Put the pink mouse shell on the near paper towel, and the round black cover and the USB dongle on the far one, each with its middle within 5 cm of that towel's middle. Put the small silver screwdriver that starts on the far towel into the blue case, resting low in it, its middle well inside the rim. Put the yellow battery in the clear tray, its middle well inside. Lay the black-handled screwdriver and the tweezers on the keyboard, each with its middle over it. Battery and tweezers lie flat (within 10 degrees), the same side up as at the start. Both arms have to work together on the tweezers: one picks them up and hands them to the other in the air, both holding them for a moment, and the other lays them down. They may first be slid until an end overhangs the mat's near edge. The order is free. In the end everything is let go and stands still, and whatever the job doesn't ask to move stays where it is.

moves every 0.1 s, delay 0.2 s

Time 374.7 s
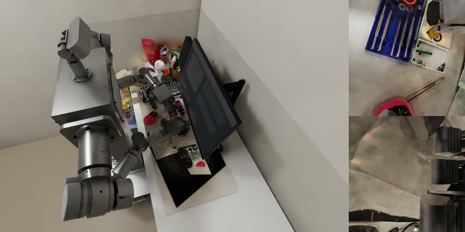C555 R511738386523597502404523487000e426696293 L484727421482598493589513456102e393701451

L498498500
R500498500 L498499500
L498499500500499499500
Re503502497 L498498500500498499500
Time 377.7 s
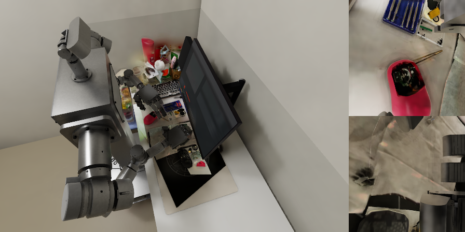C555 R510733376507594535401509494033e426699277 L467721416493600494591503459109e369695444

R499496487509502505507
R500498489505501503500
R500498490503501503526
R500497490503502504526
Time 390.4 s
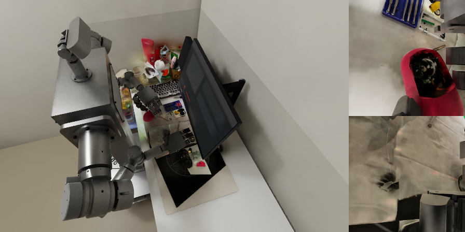C555 R506734374496584554401492506087e423698276 L465725416495600493590502456048e368695445

R496500506e493497509
R494500509e492496511
R495500508
R497499506
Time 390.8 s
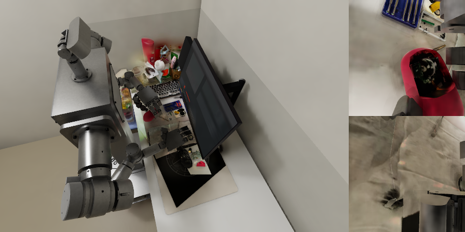C555 R504734378496584555400492505087e422698279 L465725416495600493590502456048e368695445

R495499507
R495500507
R497500504
R497500504
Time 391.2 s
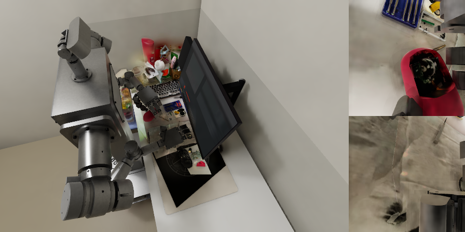C555 R502734380496584554401492506087e421697282 L465725416495600493590502456048e368695445

R497500505e494496508
R497500505e493495509
R497500504
R497499504
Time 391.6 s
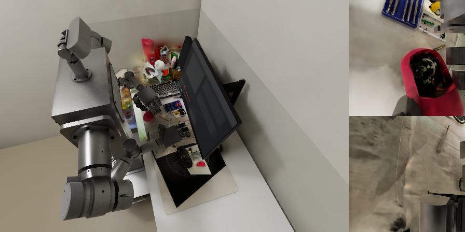C555 R500734383495583555401491505087e420696284 L465725416495600493590502456048e368695445

R499500503
R500494501
R499488499
R499487499
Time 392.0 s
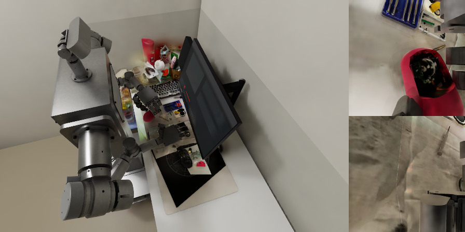C555 R500734384496584554401491505087e419695286 L465725416495600493590502456048e368695445

R500492500e490494505
R500497500e494496504
hold
hold
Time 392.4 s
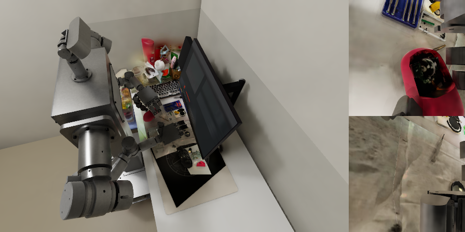C555 R498730385495584555401491504086e415693287 L465725416495600493590502456048e368695445

hold
R502499494501500501500
R503499488
R503499486
R502499487501500501500
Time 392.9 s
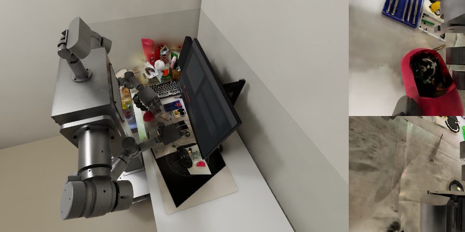C555 R499729384494583555401490504086e414693287 L465725416495600493590502456048e368695445

R502499487
R503498486
R503498486501500501500
R502499490
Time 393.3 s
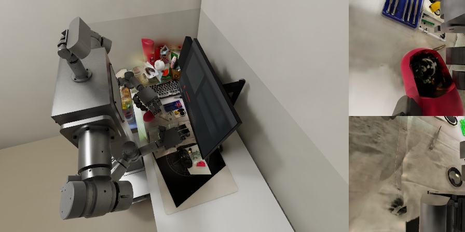C555 R501729377494582556401489505086e412693282 L465725416495600493590502456048e368695445

R502500490
R502499488501500501500
R502499487e494497494
R503499487
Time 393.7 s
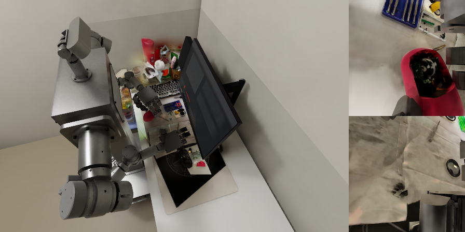C555 R501728373493582557401488505086e411693279 L465725416495600493590502456048e368695445

R503499486501500501500
R503498486
R503499486
R501499491
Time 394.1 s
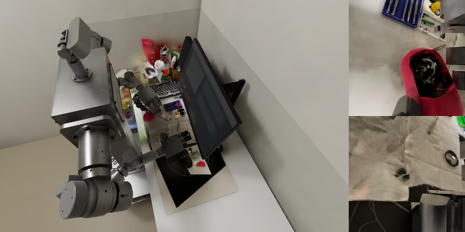C555 R503728367492581558401487505086e409692276 L465725416495600493590502456048e368695445

R501500492
R502500491
R503501490501500501500
R502501491
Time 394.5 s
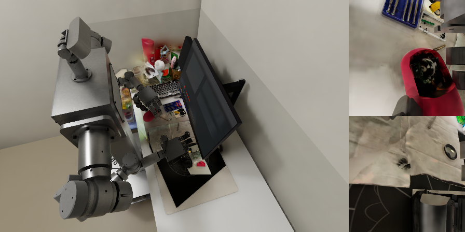C555 R503728362492581558401487505086e408691273 L465725416495600493590502456048e368695445

R502500492
R502500493
R502501494
R502501495
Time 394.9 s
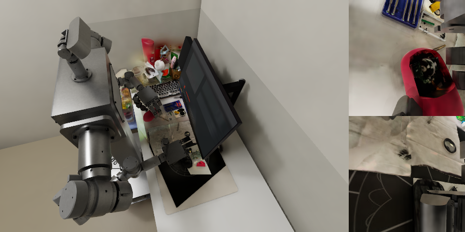C555 R504728358491580559401486505086e408691270 L465725416495600493590502456048e368695445

R501500495
R501500495
R501501496
R501501496
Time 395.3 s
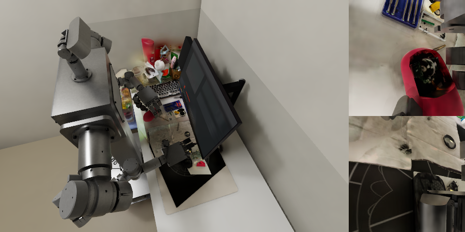C555 R505728356491580559401486505086e409692268 L465725416495600493590502456048e368695445

R502500496
R502500497
R501501498
R500500498
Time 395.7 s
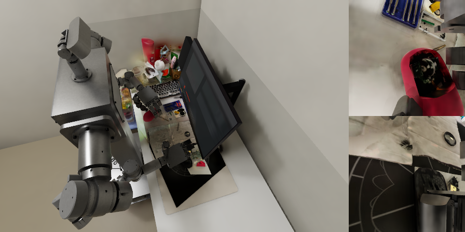C555 R505729354491580559401485505086e409692267 L465725416495600493590502456048e368695445

R500500497
R501500497
R501500498
R501501498
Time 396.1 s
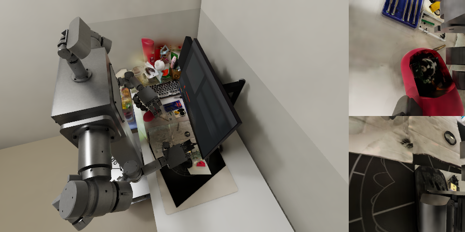C555 R505729354491580559401485504086e409692266 L465725416495600493590502456048e368695445

R501501498
R501500498
R501500498
R501500497
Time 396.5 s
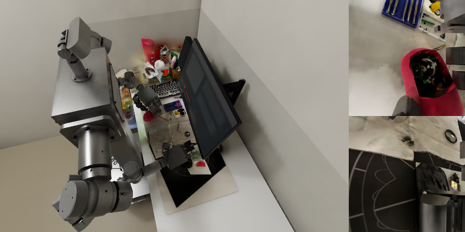C555 R505729353491580559401485504086e409692265 L465725416495600493590502456048e368695445

R501500498
R501500498
hold
hold
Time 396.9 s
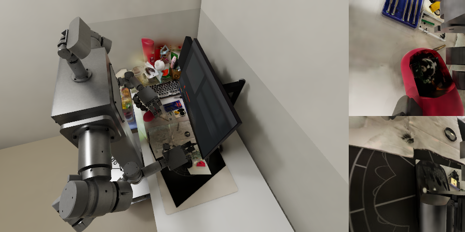C555 R506729351491580559401485504086e409692265 L465725416495600493590502456048e368695445

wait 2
R500502500
R500503500
R500503499
R500503499
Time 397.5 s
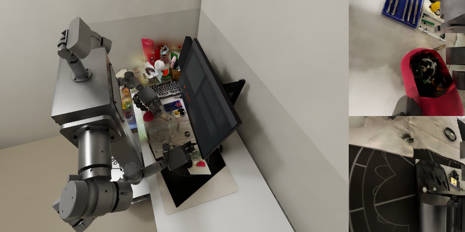C555 R506729351491580559401485504086e410692264 L465725416495600493590502456048e368695445

R500503500
R500503500
R500502499
R499502499
